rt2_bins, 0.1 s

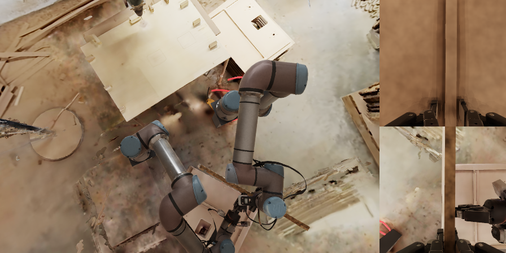R -481 -163 714, 0 0 -100, -59 81 0, 13. L -494 -153 545, 59 -80 4, -1 4 100, 34. Camera -201 51 1894, 14 -6 -99, -42 -91 0

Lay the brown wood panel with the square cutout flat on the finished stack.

0 128 128 128 128 128 128 255 128 127 128 128 128 128 157
